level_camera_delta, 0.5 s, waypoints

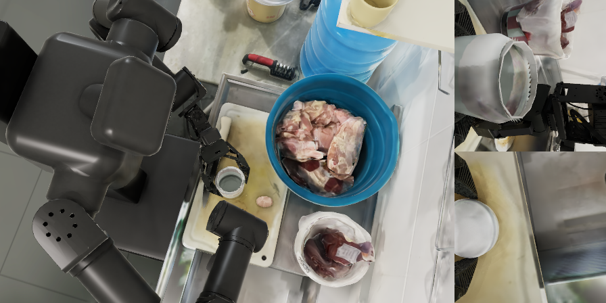R 17 1294 78, 0 100 0, -90 0 43, 76. L 24 1208 193, 46 34 -82, -87 0 -49, 79. Camera 1314, 0 97 25, 100 0 0

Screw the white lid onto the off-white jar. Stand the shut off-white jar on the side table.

R498470500500499500480 L500500500500500500478
